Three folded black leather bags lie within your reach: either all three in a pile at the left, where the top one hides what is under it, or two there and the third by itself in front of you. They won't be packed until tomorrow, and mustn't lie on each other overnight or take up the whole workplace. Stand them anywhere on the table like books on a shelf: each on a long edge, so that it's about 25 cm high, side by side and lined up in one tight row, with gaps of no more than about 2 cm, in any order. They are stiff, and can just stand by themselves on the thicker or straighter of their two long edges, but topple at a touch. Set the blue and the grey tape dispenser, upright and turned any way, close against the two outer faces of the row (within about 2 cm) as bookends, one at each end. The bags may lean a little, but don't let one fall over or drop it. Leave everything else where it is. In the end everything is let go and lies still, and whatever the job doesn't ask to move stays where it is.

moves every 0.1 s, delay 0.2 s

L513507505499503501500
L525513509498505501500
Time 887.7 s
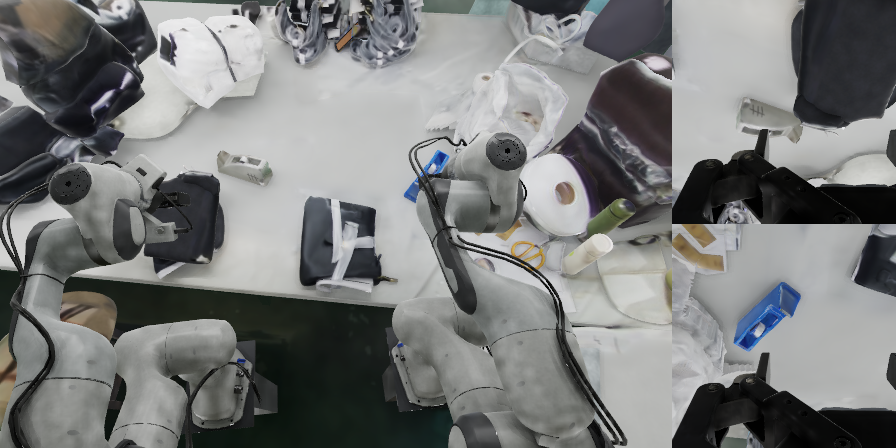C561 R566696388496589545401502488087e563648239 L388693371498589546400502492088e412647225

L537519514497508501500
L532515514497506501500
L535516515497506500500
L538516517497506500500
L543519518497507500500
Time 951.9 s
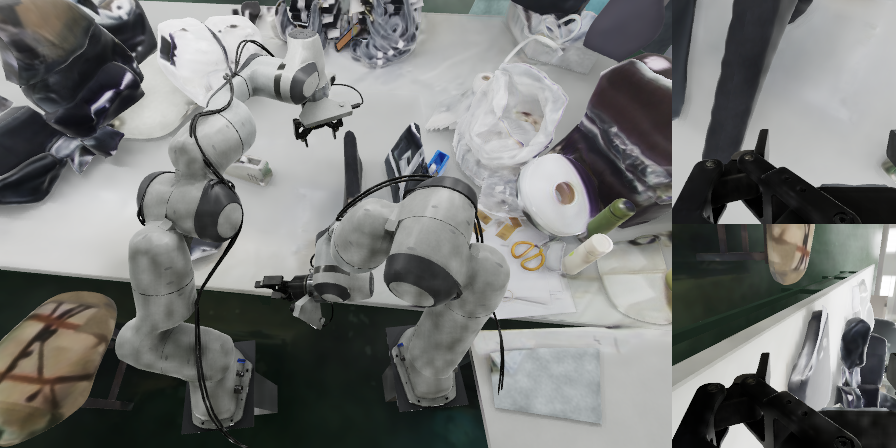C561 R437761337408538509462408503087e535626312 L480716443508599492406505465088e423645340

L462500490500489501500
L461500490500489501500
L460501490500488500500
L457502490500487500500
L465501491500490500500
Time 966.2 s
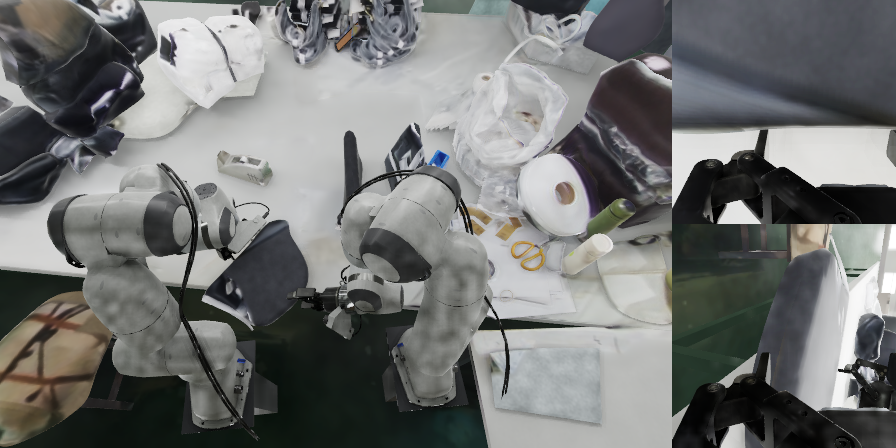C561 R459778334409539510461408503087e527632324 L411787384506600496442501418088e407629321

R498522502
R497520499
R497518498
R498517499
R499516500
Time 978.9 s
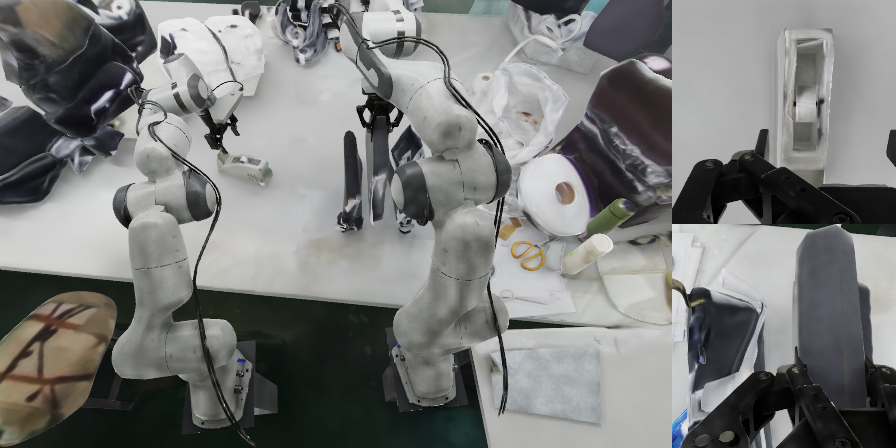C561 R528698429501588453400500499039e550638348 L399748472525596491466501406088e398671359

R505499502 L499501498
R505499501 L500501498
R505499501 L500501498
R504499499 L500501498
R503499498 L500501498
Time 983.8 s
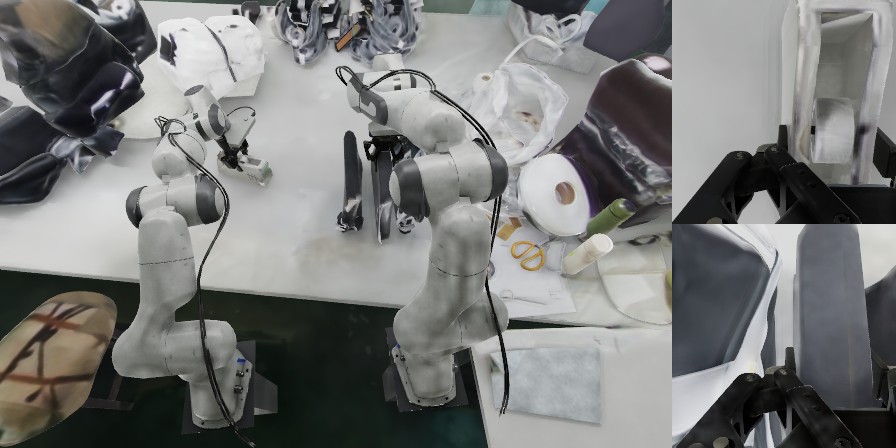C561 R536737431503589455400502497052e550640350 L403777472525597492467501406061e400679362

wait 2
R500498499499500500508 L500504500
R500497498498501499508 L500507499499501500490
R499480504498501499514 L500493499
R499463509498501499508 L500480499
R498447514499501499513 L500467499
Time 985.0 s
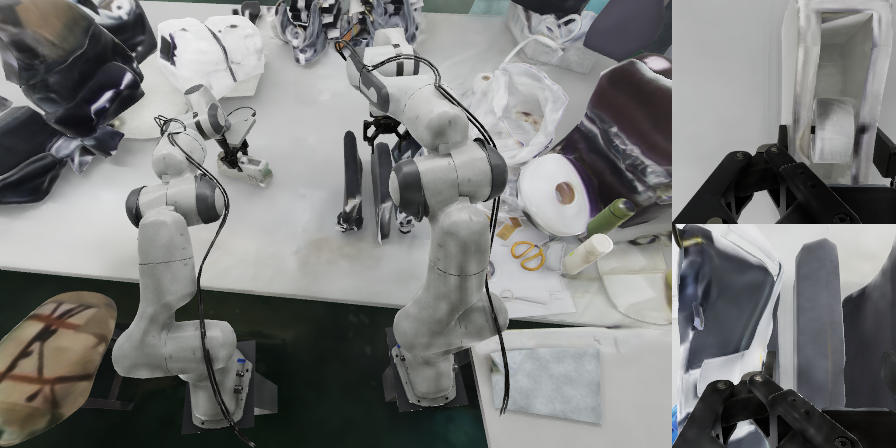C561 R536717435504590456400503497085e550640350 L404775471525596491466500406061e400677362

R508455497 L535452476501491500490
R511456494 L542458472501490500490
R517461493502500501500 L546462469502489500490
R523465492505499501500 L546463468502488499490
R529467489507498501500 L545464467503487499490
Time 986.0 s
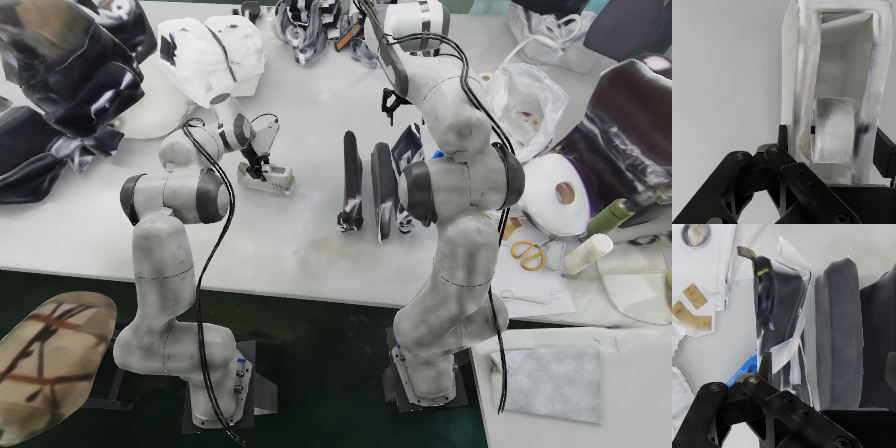C561 R551691436504595469400504500085e554633340 L431772454525597492481497402061e411657352

R540487481516497503500 L543462471504487499490
R539488481516496503500 L543463471504488498490
R539488482517496503500 L544464472504488498490
R539488483517496503500 L542465474504488498490
R526492485512497502500 L543469479504489498490
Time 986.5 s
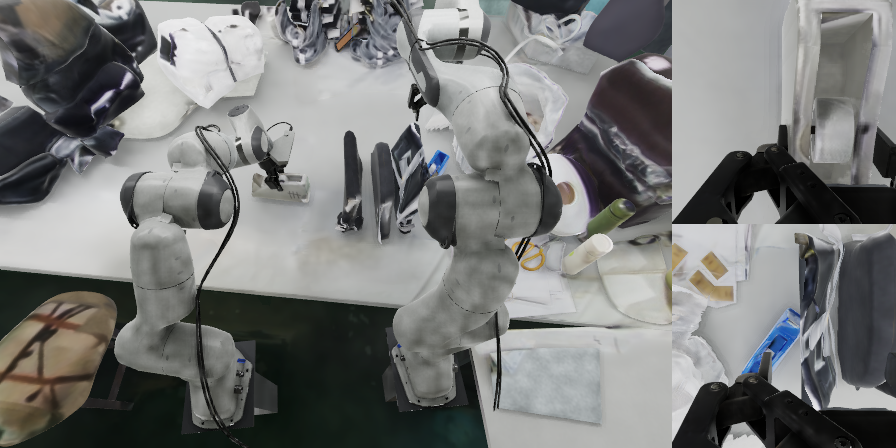C561 R568686435502599490400502500085e559625324 L447773443525597494491496400061e417650346

R513496486507497501500 L543473484504490498490
R502500490503497501500 L532472491505492498490
R498502494502496500500 L530475498505493498490
R498502497501496500500 L526476502505494498490
R498500497501497500500 L525477506504495498490
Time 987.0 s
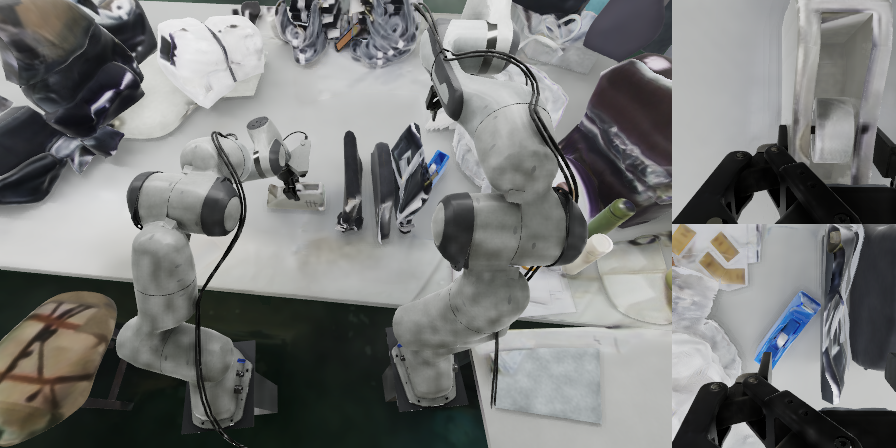C561 R575684432500600499400500500085e562622314 L460775436524597496497496400061e422647343

R498498497 L520475508504495498490
R499497497 L520478509504495498490
R501497498 L519479511504496498490
R502499499 L520481511504496498490
R502500500 L520482511504496498490
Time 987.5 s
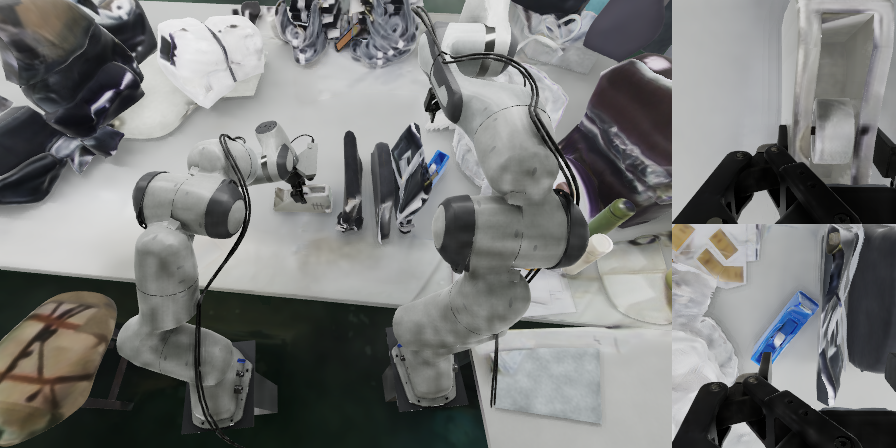C561 R574684431500600500400500497085e562622313 L465776434524597497499497400061e424647342

L520484511504496498490
L521485511504496498490
L521487511503496498490
L520488511503496498490
L518488511503496498490
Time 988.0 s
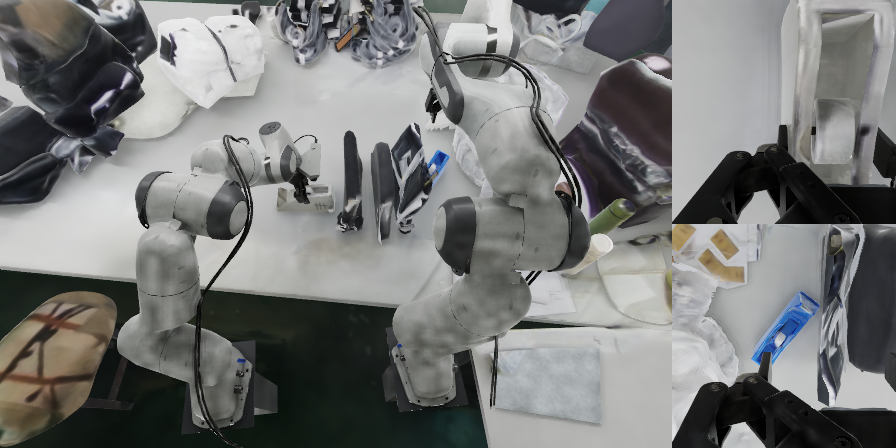C561 R574684431500600500400500497085e562622312 L468776434524597498499498400061e425647342

L516488511503497498490
L515487511503497498490
L514487511502497498490
L514487511502497498490
L514487511502497498490
L512488510502497498490
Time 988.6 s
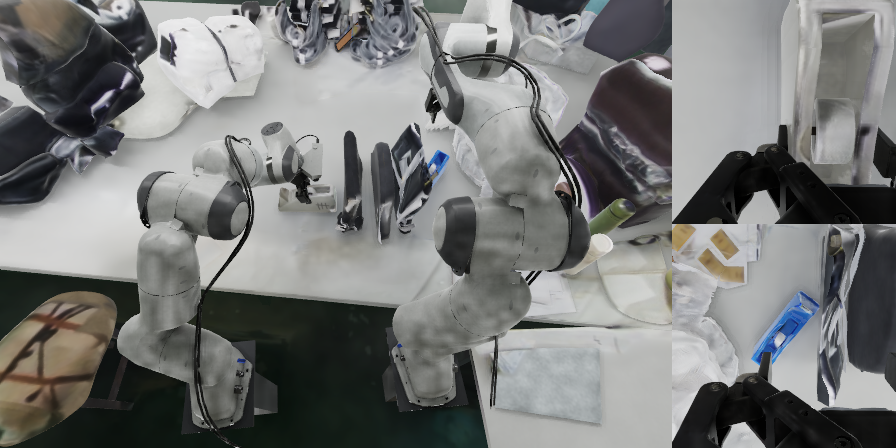C561 R574684431500600500400500497085e562622312 L469776435524597498499498400061e426648342

L508488508502498498490
L503488506502498499490
L499488504
L497490503
L496492500
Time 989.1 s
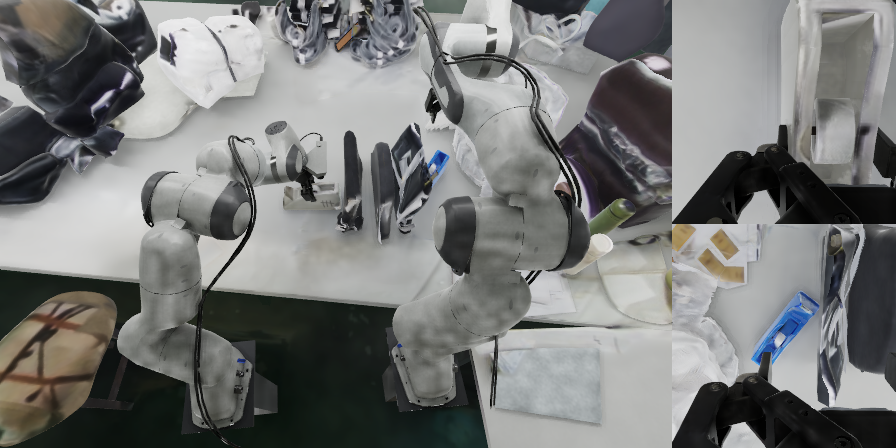C561 R574684431500600500400500497085e562622312 L473776437526597500502500400061e426649343

L496493498
L495495497
L496496496
L497498495
L497500494
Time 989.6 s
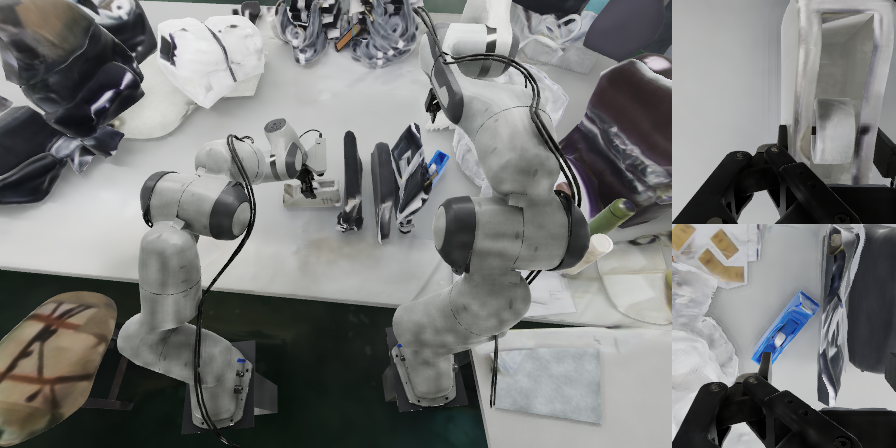C561 R574684431500600500400500497085e562622312 L473774439526597502503501400061e426648343

L498500494
L499500495
L500500498
hold
hold
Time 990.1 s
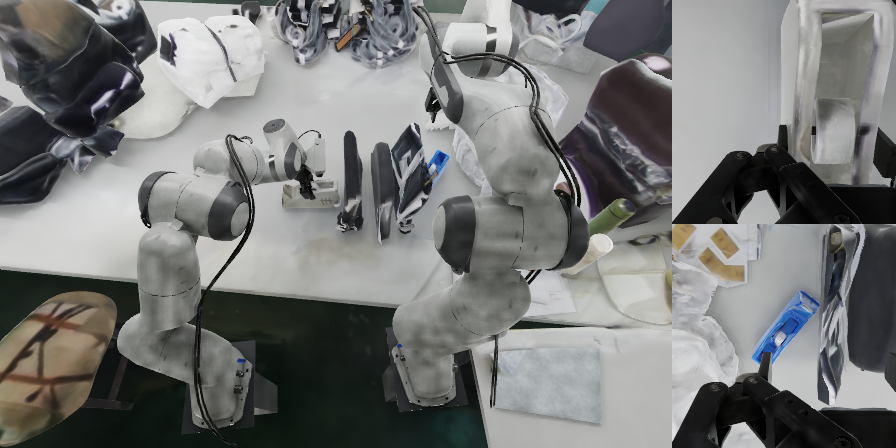C561 R574684431500600500400500497085e562622312 L472774437526597501503500400061e426648342

hold
L506503501
L512506501500501499490
L518508501
L523510502
L526510503
L527510505
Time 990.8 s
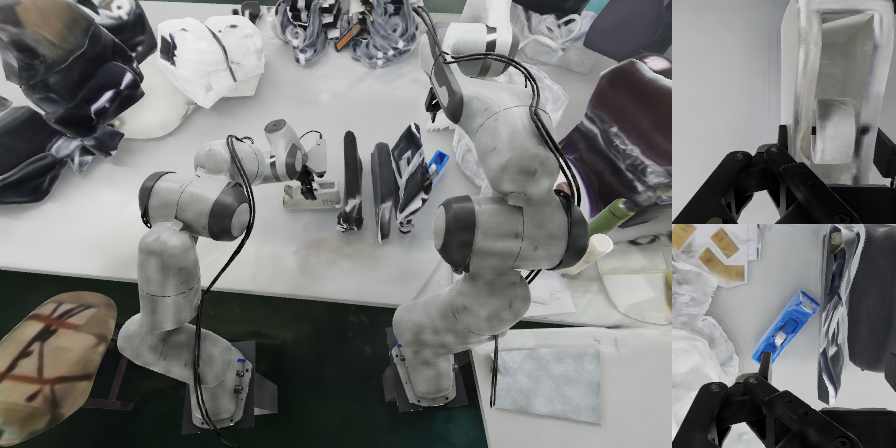C561 R574684431500600500400500497085e562622312 L475773436526597500502500400061e427647342

L528509508
L530510509
L535510509
L540510509
L542511509
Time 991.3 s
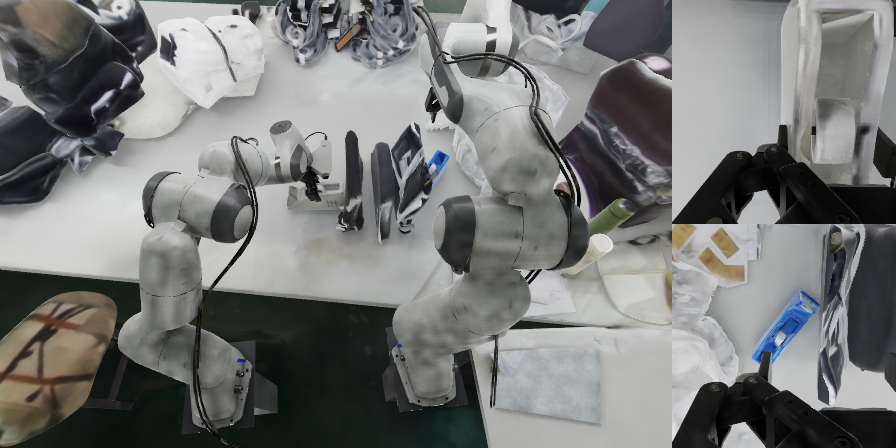C561 R574684431500600500400500497085e562622312 L478773435526597500502500400061e429648341

L542512509
L541513508
L541514508
L540515508
L540515508
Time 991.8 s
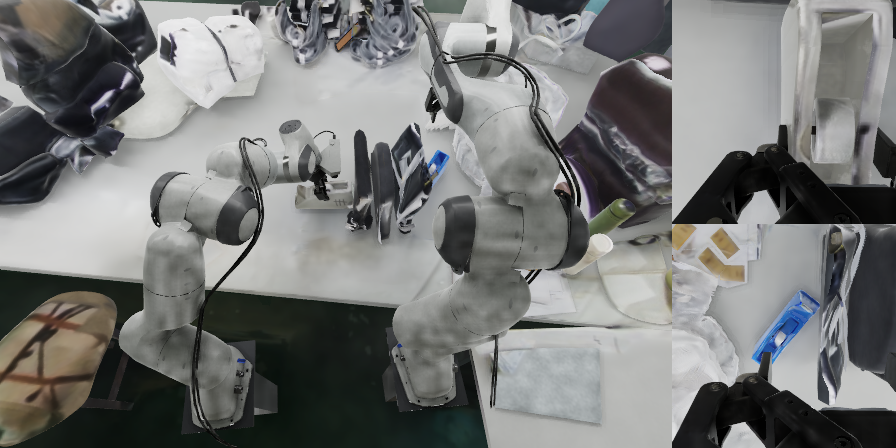C561 R574684431500600500400500497085e562622312 L487773436527596501502501400061e431649342

L534515507
L529515507
L520517507
L515518507
L510519507
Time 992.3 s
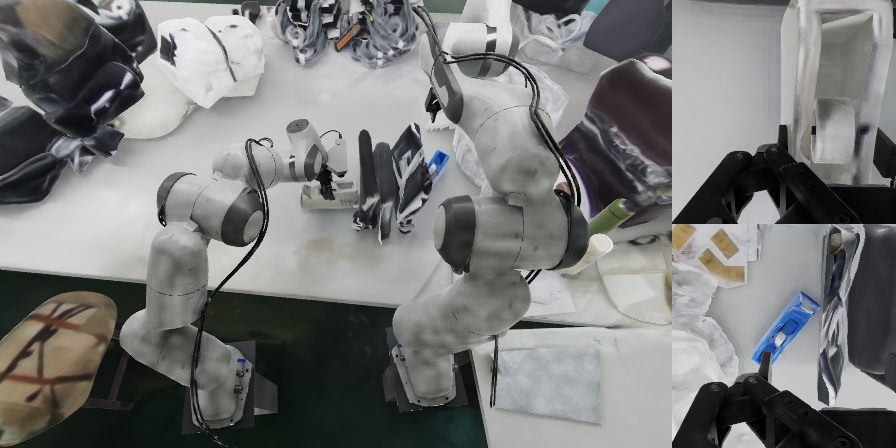C561 R574684431500600500400500497085e562622312 L490773436526596501502500400061e433651342

L504521507
L505520507
L506518507
L508515507501501499526
L508511509502501499526
L508508510502501499526
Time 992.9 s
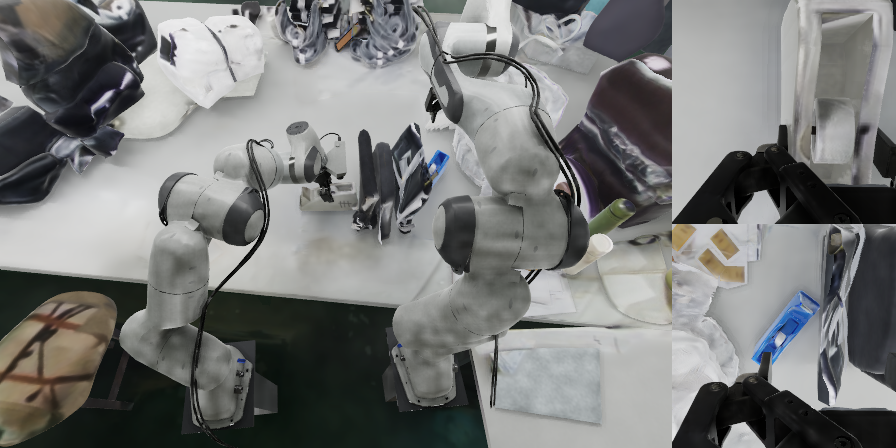C561 R574684431500600500400500497085e562622312 L489776435526597499503498400061e433651343

L505512507501501500519
L501520502500501501511
L498523499
L498521500
L499514501
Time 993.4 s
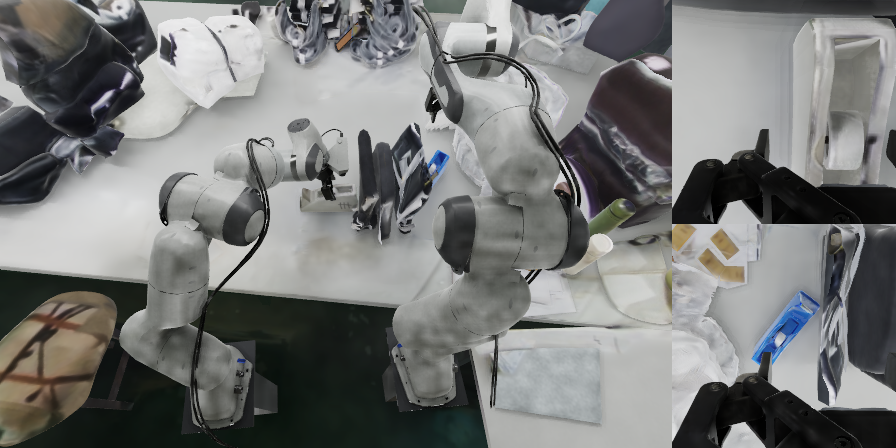C561 R574684431500600500400500497085e562622312 L491774437527596501502501400087e434652343

L500506503
L500499503
L499495502
L499495500
L499497499
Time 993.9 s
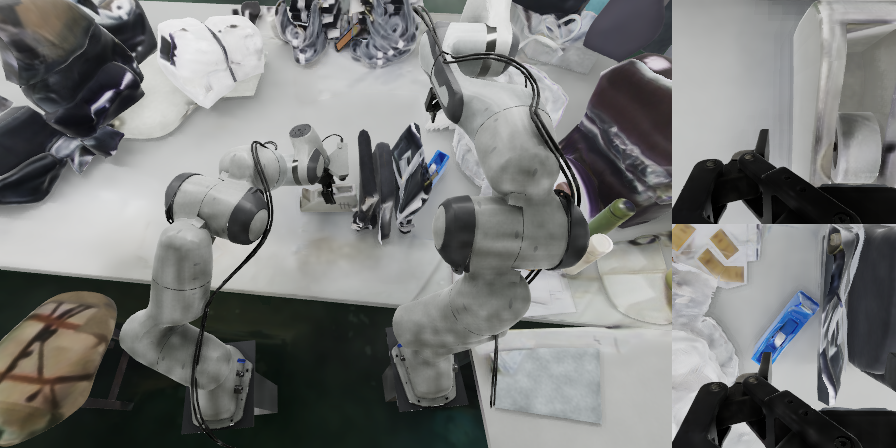C561 R574684431500600500400500497085e562622312 L492779438527596501502501400087e434655345

L498497499
L498497499
L493479499
L488462499
L483447498
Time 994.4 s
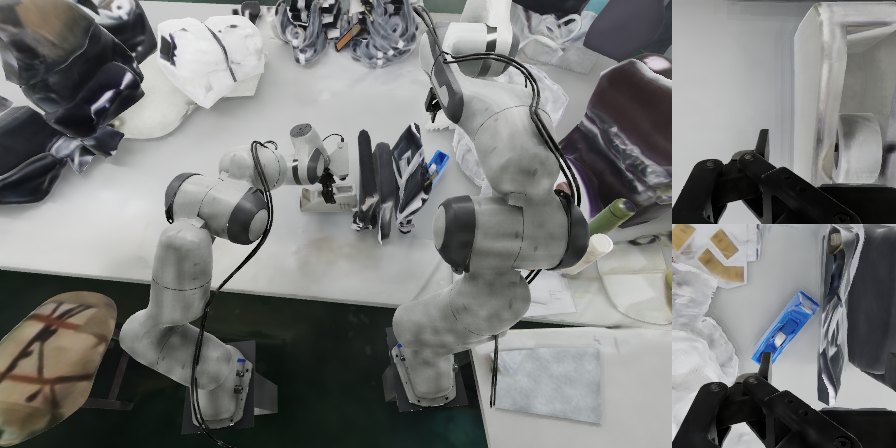C561 R574684431500600500400500497085e562622312 L492778438526596501501501400087e433654344

L478438496
L470436492
L464438487
L458442484497499501500
L454444482497500501500
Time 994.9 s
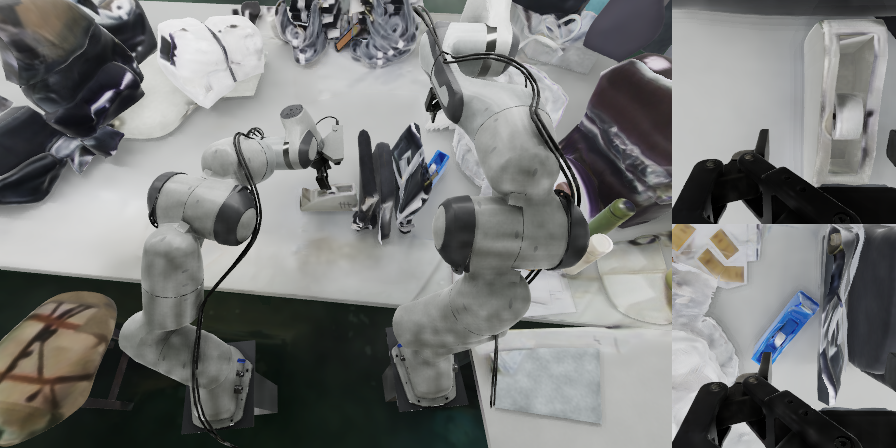C561 R574684431500600500400500497085e562622312 L486757442528596503501503400087e429646339

L452446482497501501500
L452446482497501501500
L466464482497501501500
L481481483497501501500
L493498483497501501500
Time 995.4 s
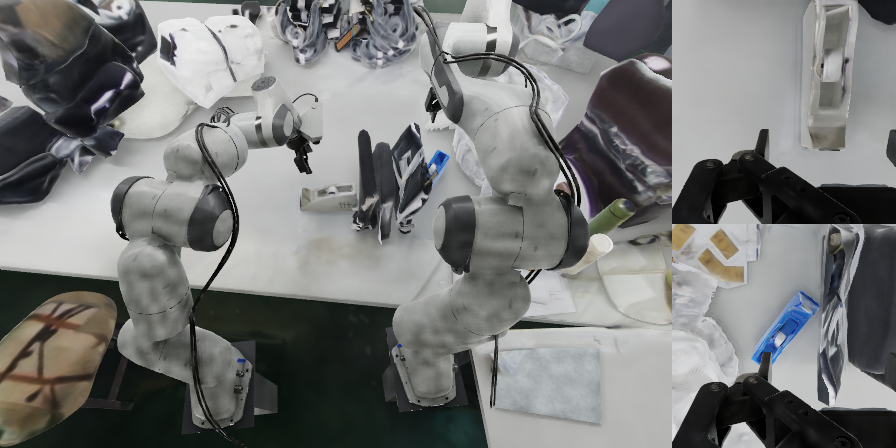C561 R574684431500600500400500497085e562622312 L469734441527596503503503400087e422637331

L499507485497502501500
L500508487497502501500
L500506488
L500504491
L499501494
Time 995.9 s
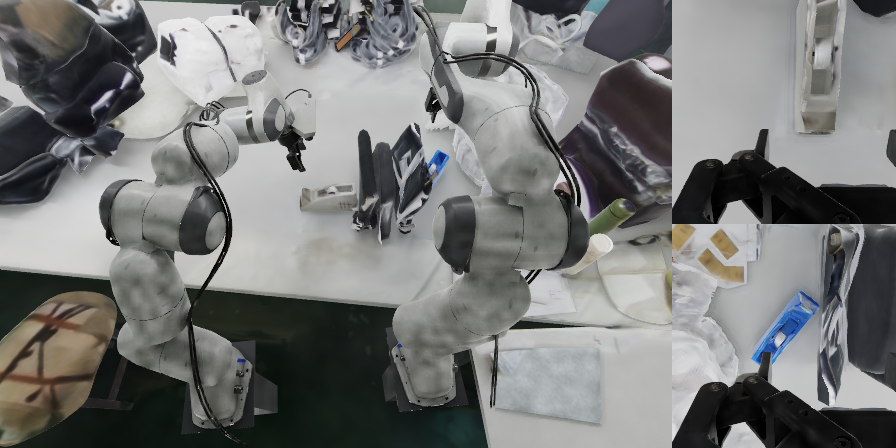C561 R574684431500600500400500497085e562622312 L468734439527596501502501400087e420635328

L499499497
L498498498
L499497499
L500498499
hold
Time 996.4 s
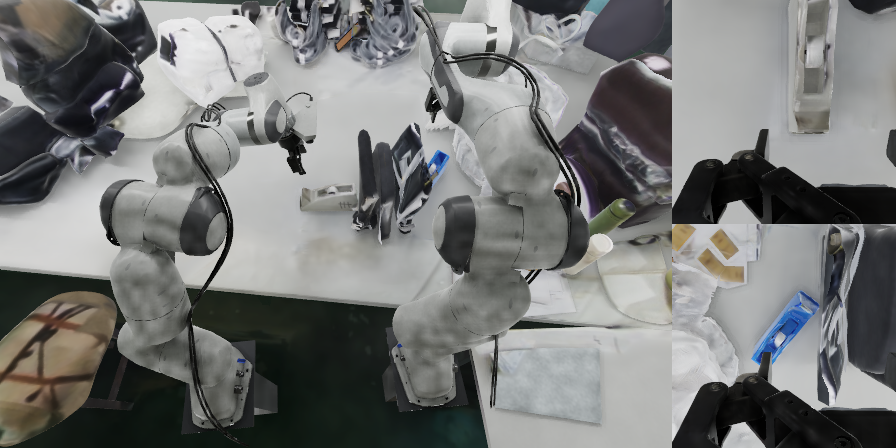C561 R574684431500600500400500497085e562622312 L468734437526597500501500400087e421634327

hold
hold
hold
hold
hold
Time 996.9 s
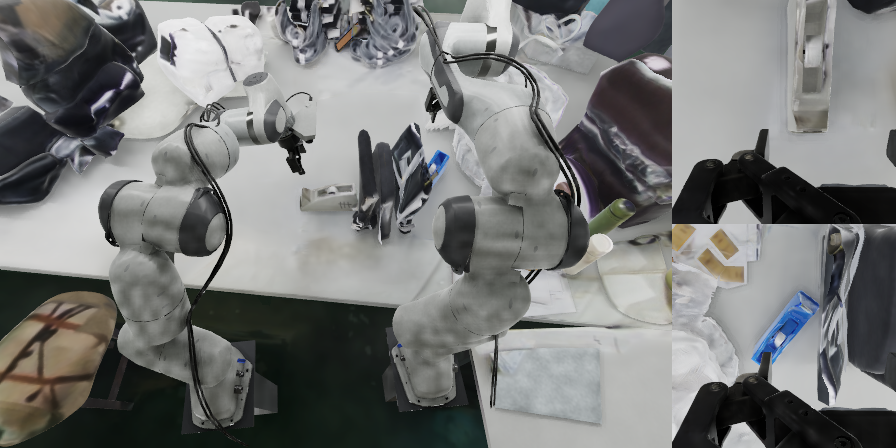C561 R574684431500600500400500497085e562622312 L468734437526597500501500400087e420634327

hold
hold
hold
hold
hold
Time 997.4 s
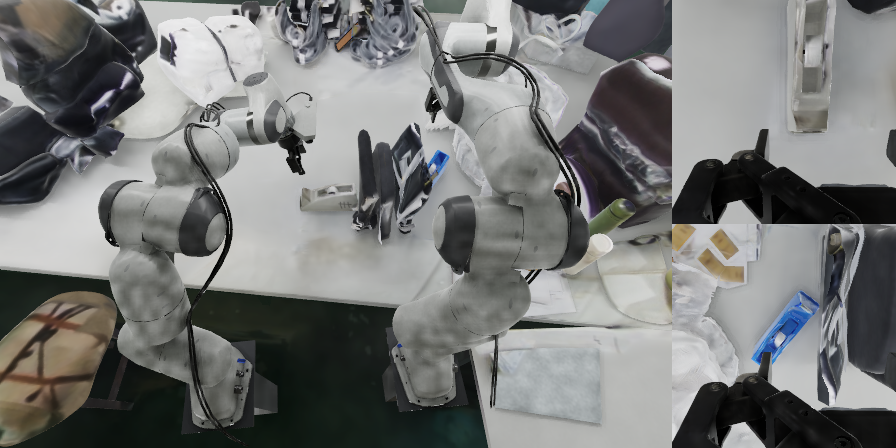C561 R574684431500600500400500497085e562622312 L468734437526597500501500400087e420634327

hold
hold
hold
hold
hold
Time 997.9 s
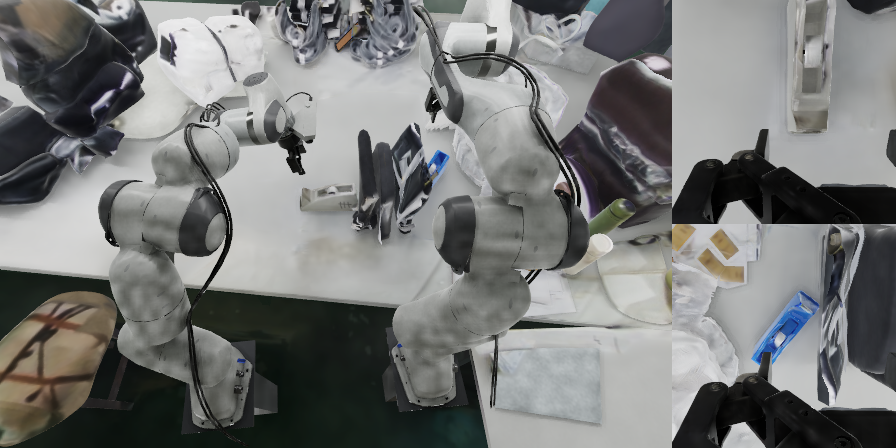C561 R574684431500600500400500497085e562622312 L468734437526597500501500400087e420634327

done
